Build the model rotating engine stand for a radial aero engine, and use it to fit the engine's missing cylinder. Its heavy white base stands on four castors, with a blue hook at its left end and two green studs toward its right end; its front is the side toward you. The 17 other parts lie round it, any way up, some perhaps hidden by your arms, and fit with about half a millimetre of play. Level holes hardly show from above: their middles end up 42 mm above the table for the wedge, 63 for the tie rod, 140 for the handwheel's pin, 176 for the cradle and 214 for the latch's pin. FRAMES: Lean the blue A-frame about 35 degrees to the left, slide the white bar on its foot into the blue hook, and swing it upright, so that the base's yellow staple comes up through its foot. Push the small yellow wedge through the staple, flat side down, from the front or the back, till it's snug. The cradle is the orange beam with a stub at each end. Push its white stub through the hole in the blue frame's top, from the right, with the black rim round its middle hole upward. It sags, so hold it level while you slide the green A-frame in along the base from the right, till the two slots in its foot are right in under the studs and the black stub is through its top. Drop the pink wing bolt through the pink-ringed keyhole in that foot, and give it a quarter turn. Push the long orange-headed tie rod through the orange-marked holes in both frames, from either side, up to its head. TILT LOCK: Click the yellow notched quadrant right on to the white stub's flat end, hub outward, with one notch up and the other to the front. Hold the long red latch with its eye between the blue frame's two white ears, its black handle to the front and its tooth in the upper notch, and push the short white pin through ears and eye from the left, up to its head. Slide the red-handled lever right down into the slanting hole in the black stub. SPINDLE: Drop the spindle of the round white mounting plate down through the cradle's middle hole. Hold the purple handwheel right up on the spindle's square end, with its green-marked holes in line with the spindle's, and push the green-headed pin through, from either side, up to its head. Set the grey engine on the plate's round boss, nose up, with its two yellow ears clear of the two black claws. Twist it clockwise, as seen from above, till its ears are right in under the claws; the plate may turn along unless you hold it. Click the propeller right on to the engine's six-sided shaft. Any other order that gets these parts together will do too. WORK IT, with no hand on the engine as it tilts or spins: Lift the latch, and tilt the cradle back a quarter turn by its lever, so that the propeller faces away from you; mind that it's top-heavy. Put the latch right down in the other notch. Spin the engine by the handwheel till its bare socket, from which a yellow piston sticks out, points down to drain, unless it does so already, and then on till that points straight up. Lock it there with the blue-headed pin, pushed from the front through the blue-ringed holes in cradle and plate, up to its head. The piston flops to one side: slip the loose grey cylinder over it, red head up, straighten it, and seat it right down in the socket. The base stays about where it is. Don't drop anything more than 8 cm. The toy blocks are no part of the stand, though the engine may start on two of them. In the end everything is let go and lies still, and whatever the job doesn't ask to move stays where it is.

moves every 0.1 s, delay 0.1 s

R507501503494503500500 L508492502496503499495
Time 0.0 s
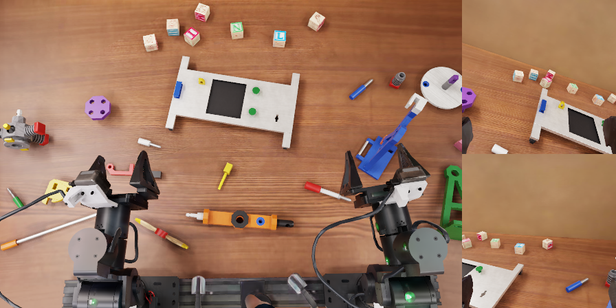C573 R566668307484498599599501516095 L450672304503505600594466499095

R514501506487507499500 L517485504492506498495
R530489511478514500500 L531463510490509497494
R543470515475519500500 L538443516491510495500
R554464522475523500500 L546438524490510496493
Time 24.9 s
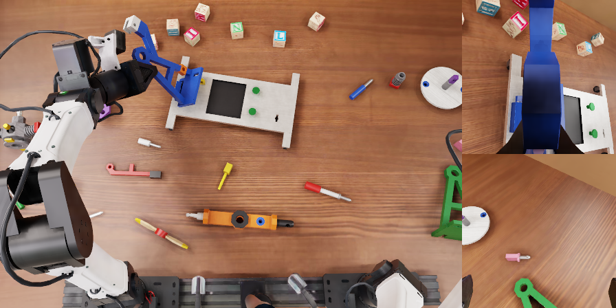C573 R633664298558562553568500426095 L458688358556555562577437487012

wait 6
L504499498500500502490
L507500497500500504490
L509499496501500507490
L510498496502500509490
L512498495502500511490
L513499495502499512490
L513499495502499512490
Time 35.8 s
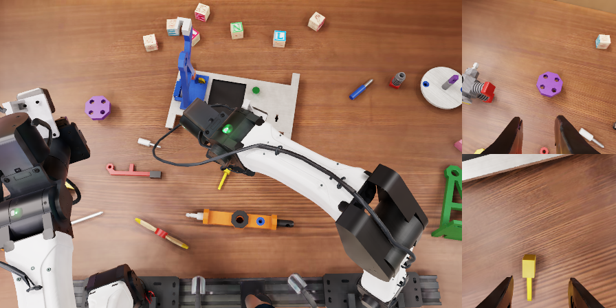C573 R501704310506597521592502461039 L423662316476561575595499531025

R485518490502502497500
R493511497503502497500
R496505500503502498500
R497503500503501499500
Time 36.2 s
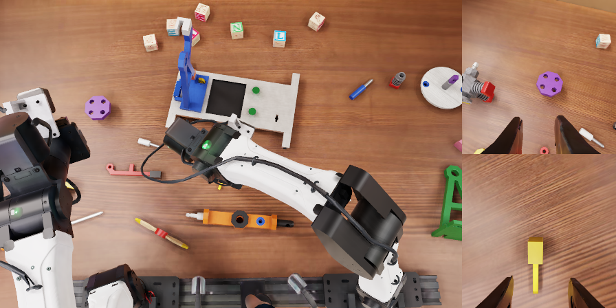C573 R499708308509597521591500460039 L423662316476561575595499531025

R497502501
R497502500
R498502499
R498502499
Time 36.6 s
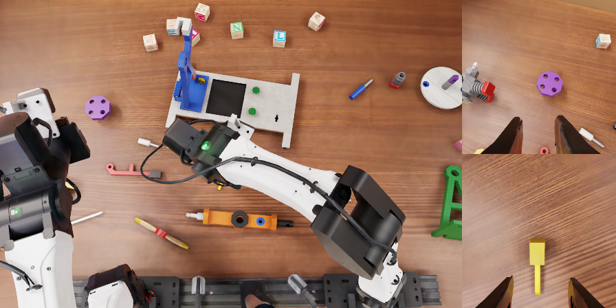C573 R498708308509597522591501459039 L423662316476561575595499531024

R499503500
R500502500
hold
hold
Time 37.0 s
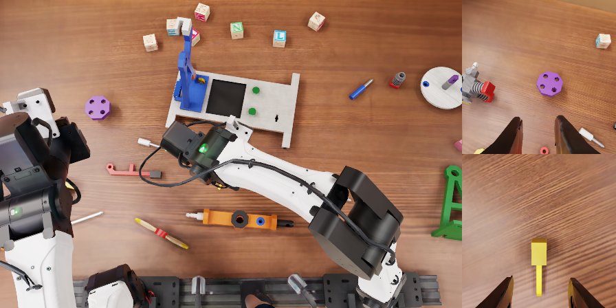C573 R498709308510597523591501459039 L423662316476561575595499531025

hold
R501510503499500499500
R502517505500499499500
R503519506
R508518504499499497495
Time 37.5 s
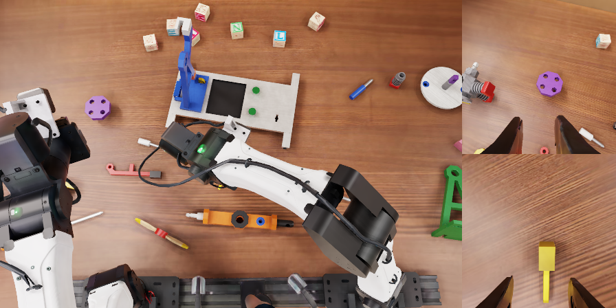C573 R496712309508597525591503459038 L423662316476561575595499531025

R510517503498499496495
R510516503498499496500
R510514503498499497500
R509511502
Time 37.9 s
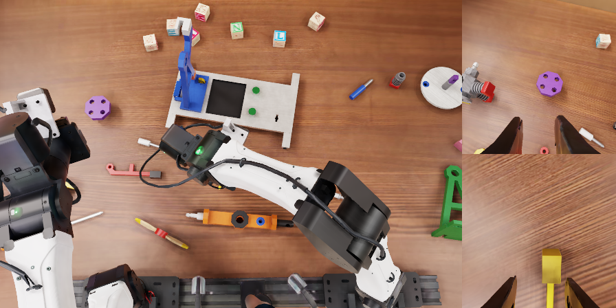C573 R496716309509597524591501460034 L423662316476561575595499531025

R510510502
R511512503
R511513503
R512512503498499497500
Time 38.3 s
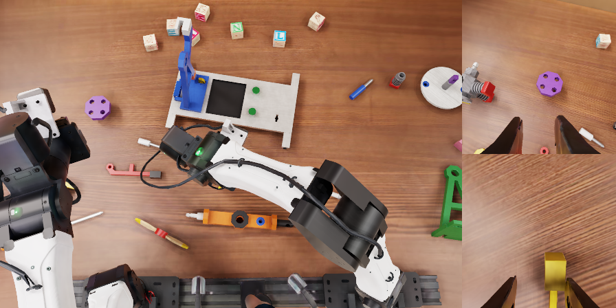C573 R496718310509596525592502460034 L423662316476561575595499531025

R511509502498499497500
R511506502
R510505502
R510505503
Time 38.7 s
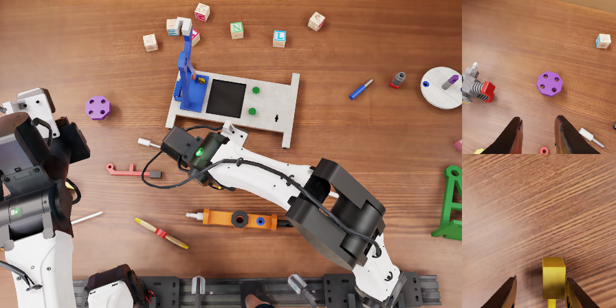C573 R496719310510597524592501460034 L423662316476561575595499531025

R510505502
R509504502
R505502501
hold
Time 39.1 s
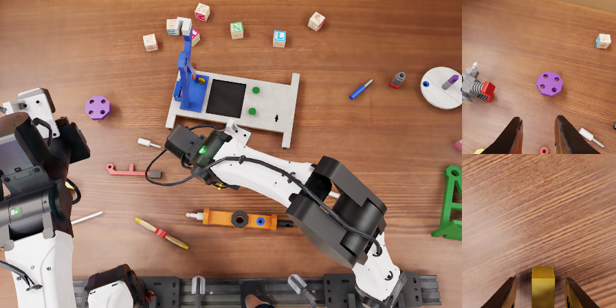C573 R499720311511597523592499460034 L423662316476561575595499531025

hold
hold
R500500500500500501472
R500500500500501501472
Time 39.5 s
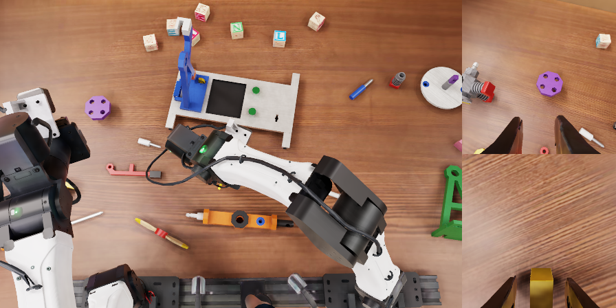C573 R499720311511597523592499461017 L423662316476561575595499531025

R500500499500501500489
R500499499500501500493
R500499499500501500493
R500499499500501500493
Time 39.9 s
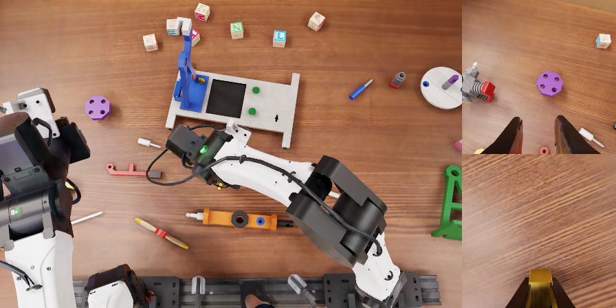C573 R499720311512597523592498461013 L423662316476561575595499531025

R500488499
R500477499
R498471501
R491466506503500505490
R488469508504500506490
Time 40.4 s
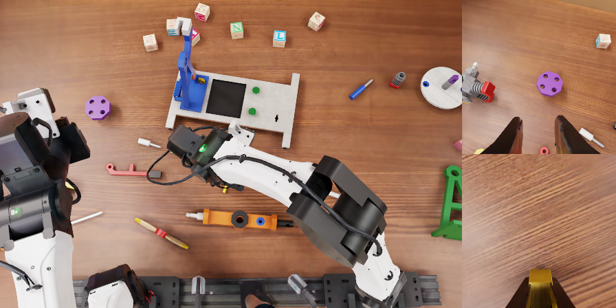C573 R502718309516597520592492461013 L423662316476561575595499531025

R488472507504500506490
R489477507504500506490
R490479506504500506490
R490479506504500506490
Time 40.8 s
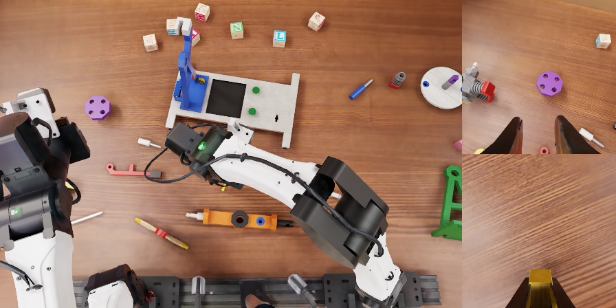C573 R501716309516597520592493461013 L423662316476561575595499531025

R490479506504500506490
R491482505504500505490
R494489503502500503490
R498497500
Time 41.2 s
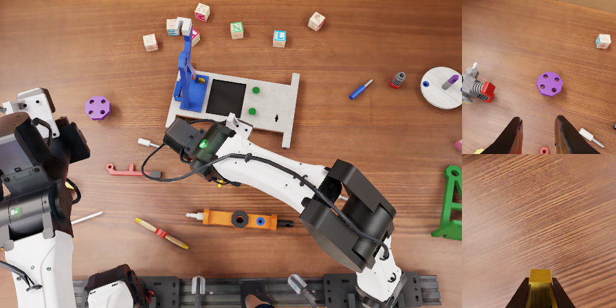C573 R499711311511597524592499461013 L423662316476561575595499531025

hold
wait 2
R500502499497490499490
R500503499494481499490
R500504498491462498490
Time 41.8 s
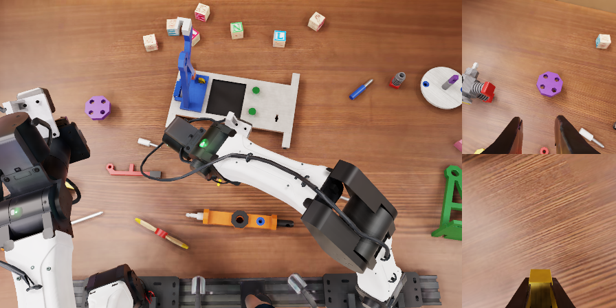C573 R498711311510597523594498466014 L423662316476561575595499531025

R501506498488447498490
R501507497489434499490
R502509494489426499490
R502509492491421500490
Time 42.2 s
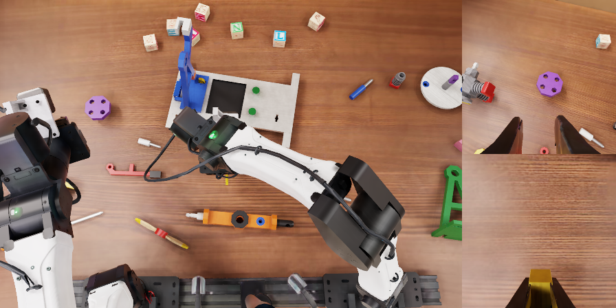C573 R498712312501599517598496519013 L423662316476561575595499531025

R501508492494419502490
R500506492497418505490
R499505492500419507490
R498504491502426508490
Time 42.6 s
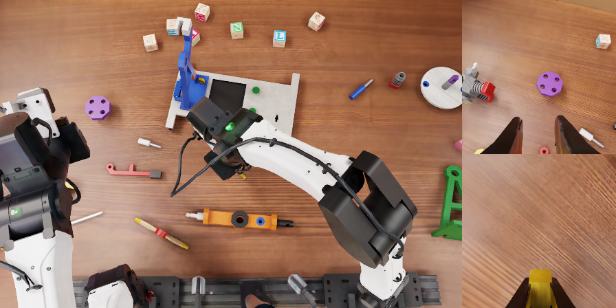C573 R499713313487599508552500585014 L423662316476561575595499531025

R498504491503433508490
R498506490503448507490
R497507491502460507490
R498514491500474505490
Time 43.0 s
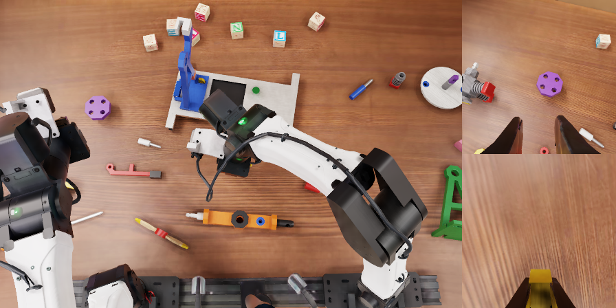C573 R498713313479598504509498600013 L423662316476561575595499531025

R499519492499484504490
R501523492497491502490
R503526491496494501490
R503523491495496500490
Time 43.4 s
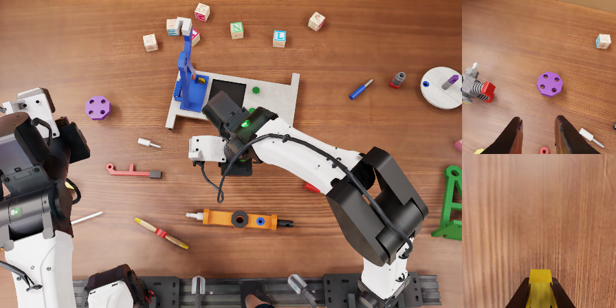C573 R497715314474597505498494600013 L423662316476561575595499531025

R505522489494497499490
R505520489494497499490
R505520489494497499490
R504520490494497499490
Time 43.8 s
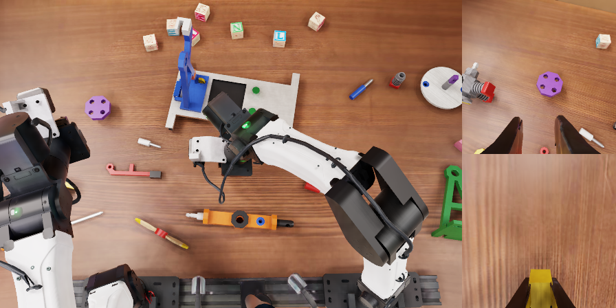C573 R497716313474597505497494600013 L423662316476561575595499531025

R504519490494498499490
R503516491495498499490
R502509494497499500490
R500503498
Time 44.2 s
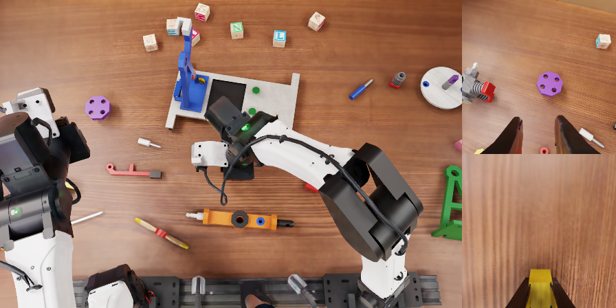C573 R498720311475597500495499600013 L423662316476561575595499531025

hold
hold
hold
R500500501500500500514
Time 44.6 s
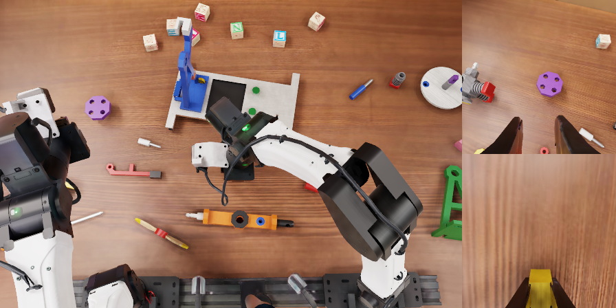C573 R498720311475597499495499600013 L423662316476561575595499531025

R500500500500500500514
R500500501500500500511
hold
hold
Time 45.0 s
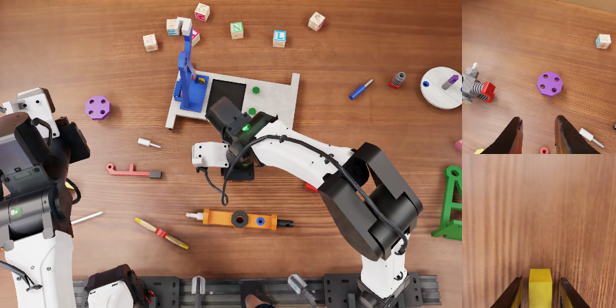C573 R498720311475597499495499600026 L423662316476561575595499531025

hold
R502492500
R504484500
R506474500
R505463503
R501459507504500503500
R496458510506500505500
